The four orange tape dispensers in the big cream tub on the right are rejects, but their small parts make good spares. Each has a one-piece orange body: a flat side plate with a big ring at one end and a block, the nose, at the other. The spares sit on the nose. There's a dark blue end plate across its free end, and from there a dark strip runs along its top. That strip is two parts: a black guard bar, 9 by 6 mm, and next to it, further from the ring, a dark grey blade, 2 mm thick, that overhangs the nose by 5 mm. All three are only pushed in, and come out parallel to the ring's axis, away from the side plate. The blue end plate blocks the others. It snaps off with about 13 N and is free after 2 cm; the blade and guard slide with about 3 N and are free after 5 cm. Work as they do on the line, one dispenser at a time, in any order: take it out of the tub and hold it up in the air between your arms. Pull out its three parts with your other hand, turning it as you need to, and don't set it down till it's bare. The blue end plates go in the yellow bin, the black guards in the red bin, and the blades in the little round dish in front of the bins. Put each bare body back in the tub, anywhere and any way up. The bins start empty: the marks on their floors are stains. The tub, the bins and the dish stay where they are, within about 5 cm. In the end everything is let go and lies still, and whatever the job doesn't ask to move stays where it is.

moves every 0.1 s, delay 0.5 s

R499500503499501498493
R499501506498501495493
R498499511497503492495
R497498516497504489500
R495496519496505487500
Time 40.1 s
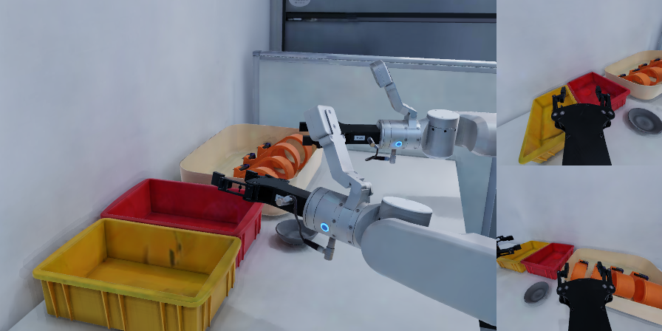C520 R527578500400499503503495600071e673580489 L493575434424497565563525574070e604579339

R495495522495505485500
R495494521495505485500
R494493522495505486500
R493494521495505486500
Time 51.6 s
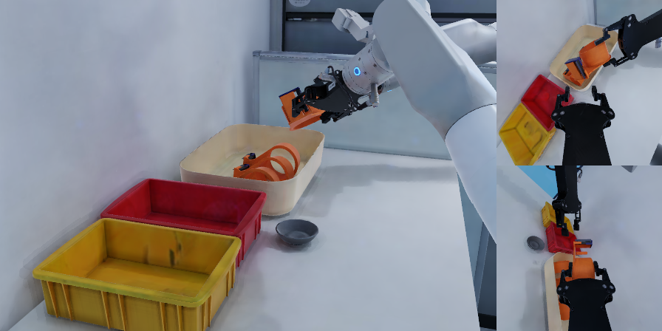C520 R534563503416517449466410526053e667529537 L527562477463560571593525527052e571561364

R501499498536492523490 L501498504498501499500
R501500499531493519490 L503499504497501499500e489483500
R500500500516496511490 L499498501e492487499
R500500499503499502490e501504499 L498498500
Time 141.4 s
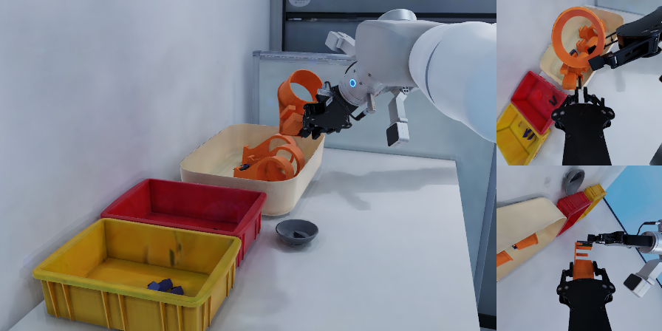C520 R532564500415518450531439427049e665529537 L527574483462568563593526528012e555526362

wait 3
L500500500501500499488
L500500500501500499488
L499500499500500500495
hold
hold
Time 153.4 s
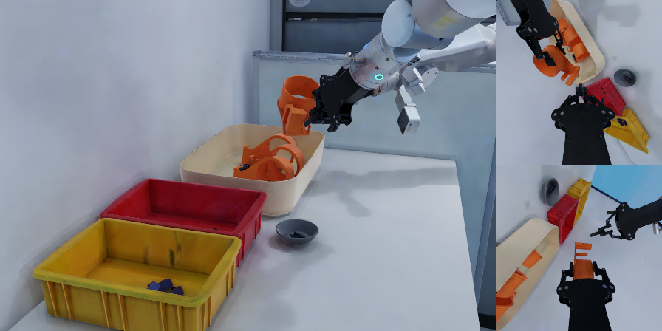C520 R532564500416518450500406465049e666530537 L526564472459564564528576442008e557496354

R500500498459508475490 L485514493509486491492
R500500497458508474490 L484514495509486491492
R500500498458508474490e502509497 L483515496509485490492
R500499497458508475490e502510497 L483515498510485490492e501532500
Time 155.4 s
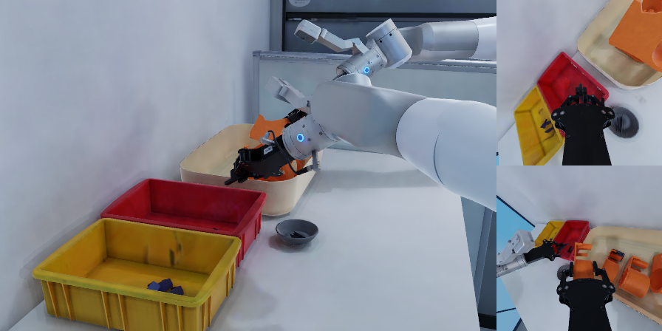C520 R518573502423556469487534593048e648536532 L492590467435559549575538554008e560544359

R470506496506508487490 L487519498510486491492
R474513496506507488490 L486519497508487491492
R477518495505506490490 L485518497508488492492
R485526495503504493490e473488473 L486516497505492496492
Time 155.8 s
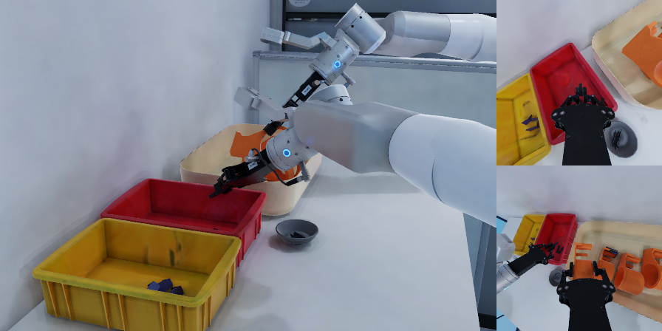C520 R509578503434573482503527596048e632536526 L486595466434561544567522571008e563549364

R491530497502503495490e482493480 L489516497502496498492
R494527501502502497490 L494509499
R495521499 L497502500
R496515498 L499497502
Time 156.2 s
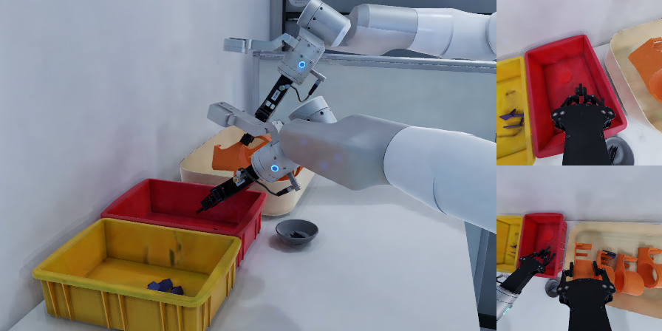C520 R499583503447585496519516597048e614533514 L480601465433563539554505584008e566553371

R497513499 L500497502
R498508499500500500514 L500499502500501500514
R499504498500500500510 L500501501500500500511
R499500499500500500508 L500500500500500500508
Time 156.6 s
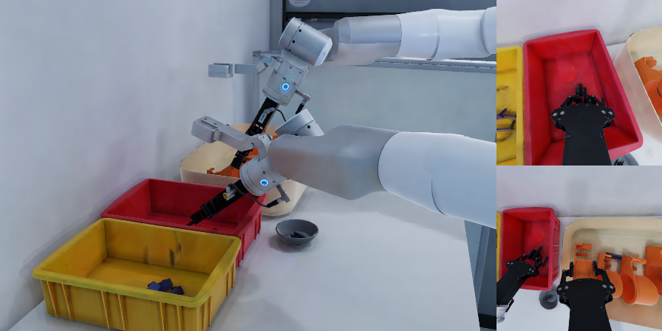C520 R495595503453588500523512597048e606531506 L476606463433564538549500587008e567553375

R499499499 L501498501
R501494499 L504496500500502501500
R503489498e503492509 L506494498499504501500
R506480499e507491515 L514490495498510501500
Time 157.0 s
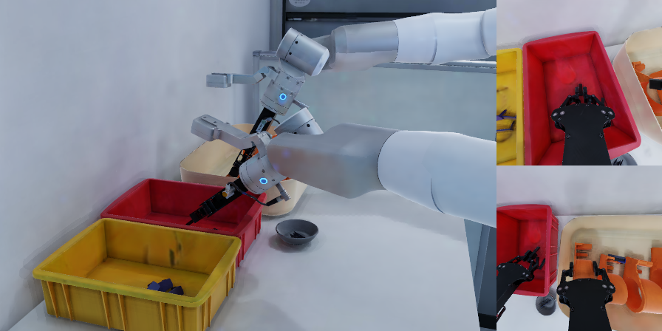C520 R495598503453588500523512597057e605531504 L476606463434564538549500587017e567553375

R509474505 L521485494498514502500
R512472505501502501500 L524481491498516503533
R515474505 L527480491498518502533
R519481506500503501500 L527479491498518502523
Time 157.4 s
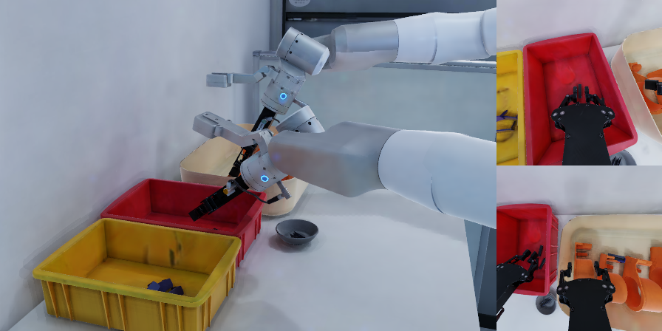C520 R496597502453589500523512596057e606531505 L477604464434564539551500586018e566553372

R521487510500504501500 L524477490498517503506
R522491511500505501500e521496522 L525478491498517504500
R523493512501505501500e521495521 L525478490497517504500
R524494514503505501500 L524479491497517503500
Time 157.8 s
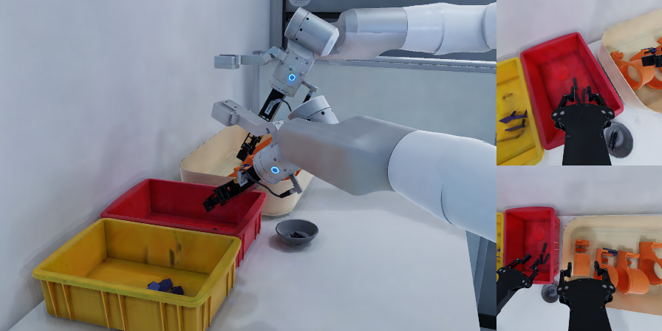C520 R500588503453588502525511596057e610529511 L486598462442564551568503573037e565552360

R521495511501505501500 L520481492498514502500
R514497506 L511488494499508502500
R512497506500502500500 L505495497499504502500
R513497506500503500500 L503498499
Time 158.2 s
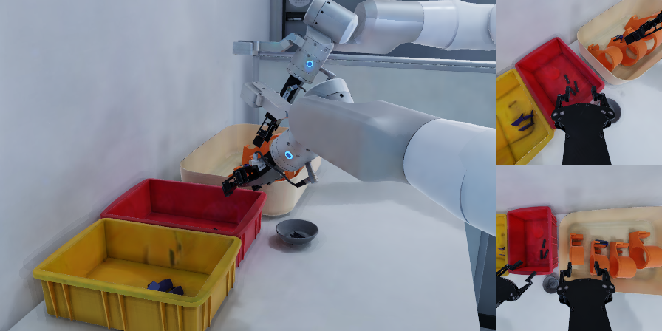C520 R510582507453588506531510594057e618529520 L499589458457564564586507550051e563545345

R512497507501503501500 L502497500500502500500
R510497505501503501500 L501498499
R509498504 L500499499
R507498503 L500499499500501501500
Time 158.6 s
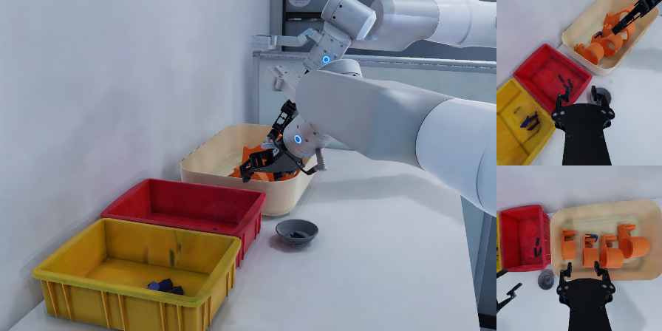C520 R517581510453588509536509593057e625528525 L505583456465564568592510538051e563540339

R507498504500502500500 L501499500
R506498503 L500499499
R506498503500502500500e506493505 L501499500500501501500
R504498503e505493504
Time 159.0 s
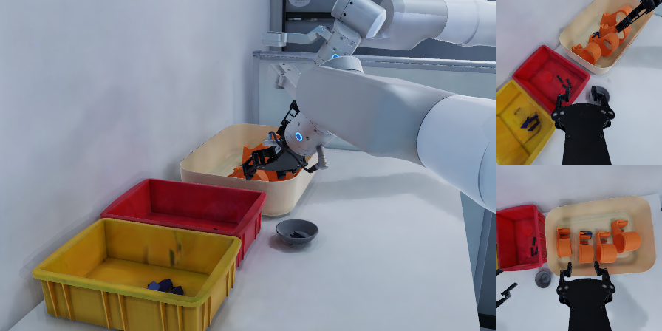C520 R521580512453587512539508592057e628528527 L505583456466564569593510536051e562540338

R501498502
hold
hold
hold
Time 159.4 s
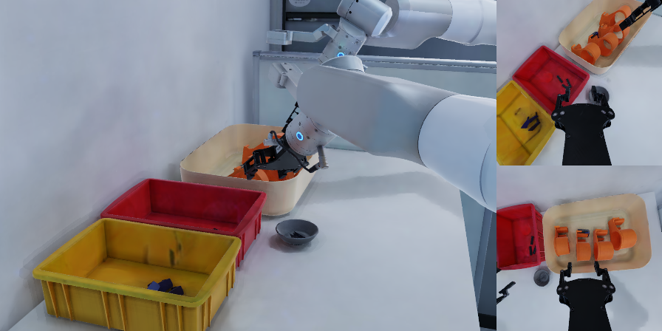C520 R524579513453588513541508591057e630528528 L506582456467564569593510535051e563539338

R499505500
R497510500
R495521501
R493528500
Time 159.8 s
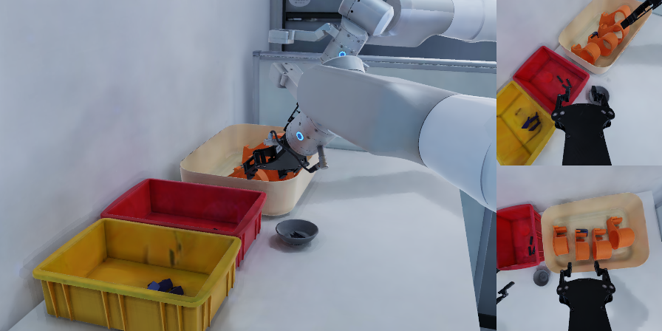C520 R524579514453587514541508591057e631526529 L506582456467564569593510535051e563539338

R492531501
R490530502
R491524502
R494518501
R495512500
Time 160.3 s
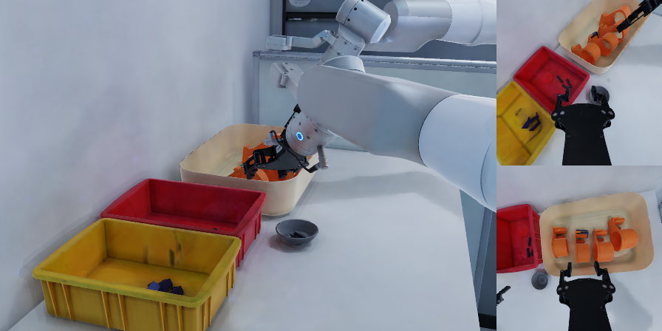C520 R522584514453587514541508591057e630528528 L506582456467564569593511535051e563539338

R495511499
R495506496
R497503494
R495502497
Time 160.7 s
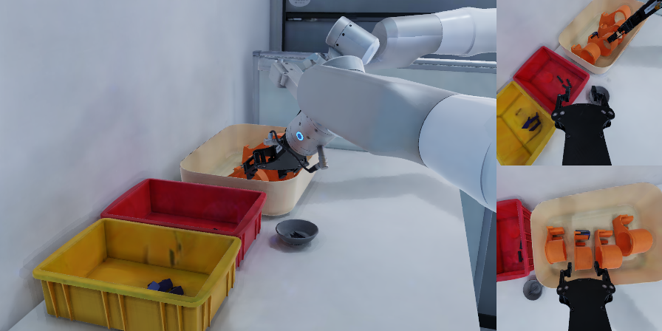C520 R519593515453587514541508591057e627531526 L506582456467564569593511535051e563539338

R493503500
R489504503
R486504505
R491502503500499500460
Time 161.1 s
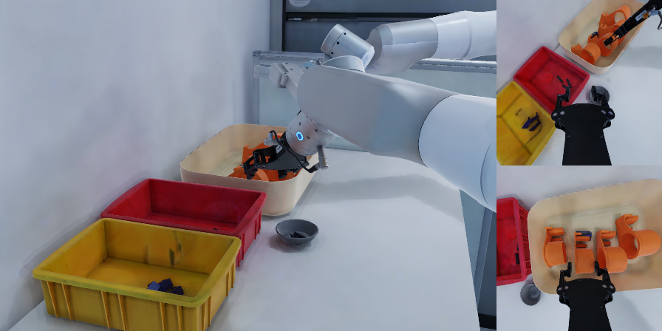C520 R517596515453587514541508591057e625532524 L506582456467564569593511535051e563539338

R497501500500499500460
R499500500500500500460
R499500500500500500460
R500500500500500500460
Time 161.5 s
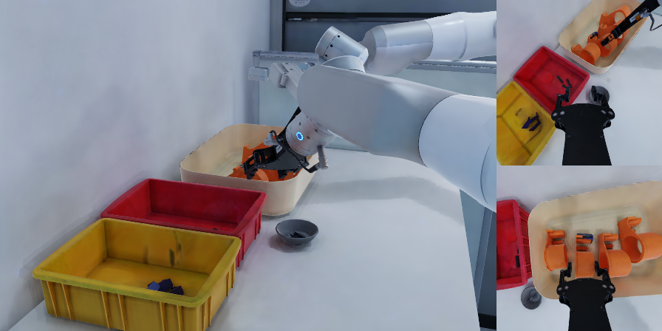C520 R513598515453587513541508591057e623532522 L506582456467564569593511535051e563539338

R500494499
R501487499
R502470499
R503457501
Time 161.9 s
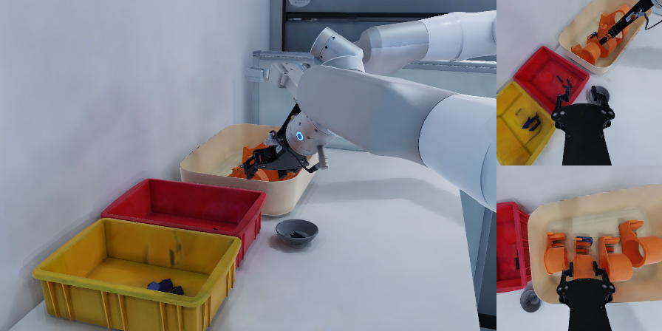C520 R512598516453587513541508591049e621532521 L506582456467564569593511535051e563539338

R502449500
R503449500e503488506
R501462500e502492504
R500475500
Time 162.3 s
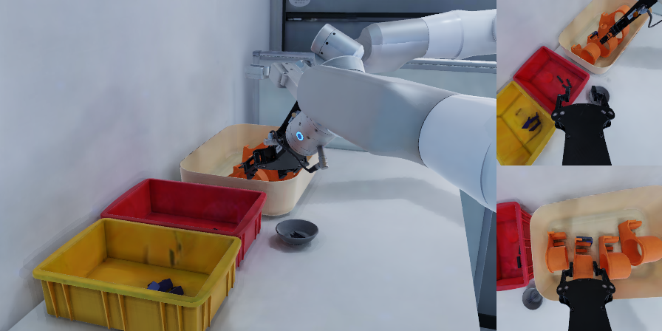C520 R513595515454588513541508591049e621531522 L506582456467564569593511535051e563539338

R501489501
R500494501
hold
hold
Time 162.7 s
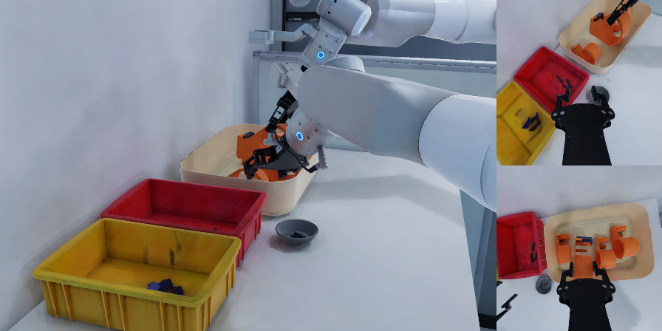C520 R515578515454588513541508591049e622526524 L506582456467564569593511535051e563539338

hold
hold
hold
hold
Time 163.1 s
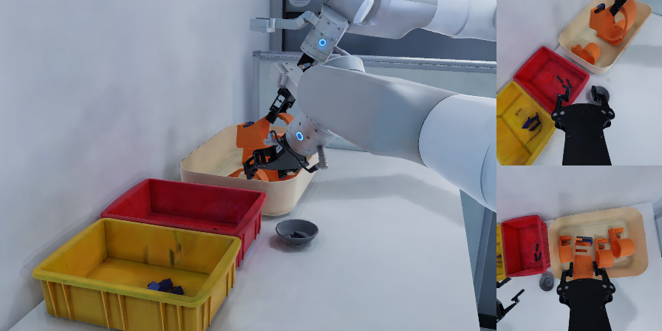C520 R515573515453587513541508591049e623525525 L506582456467564569593511535051e563539338

hold
R500499500499499502490
R501499499499498503490
R506499498497496506490
R508497495495493509490
R512496496495491511490
R513496495494490513490
R515496494493490514490
R516497495493490514490
R516497494494489514490
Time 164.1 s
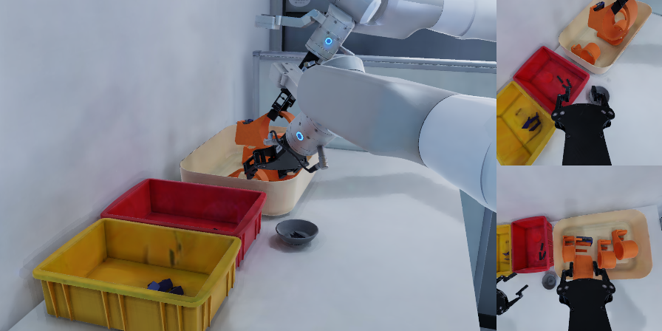C520 R516572513445583506534515593049e630526528 L506582456467564569593511535051e563539338

R516497495494490514490
R517497494494490514490
R517498494495490514490
R516499495495492513490
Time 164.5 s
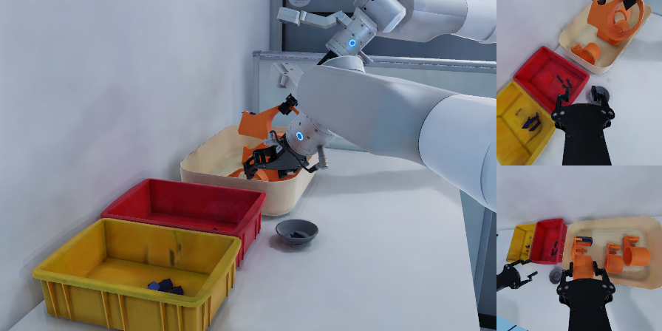C520 R519568510431571491517528595049e643528533 L506582456467564569593511535051e563539338

R514499495495492512490
R512500495496493510490
R511501497497495509490
R510502497497495507490
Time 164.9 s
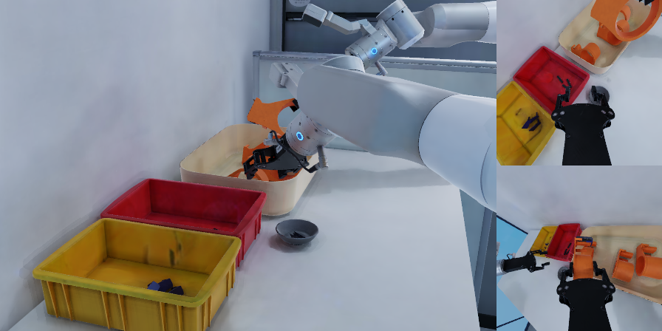C520 R524565507419553474494537593049e657529536 L506582456467564569593511535051e563539338

R509503497497495506490
R507501498498496506490
R507502497498496506490
R507501497498497506490
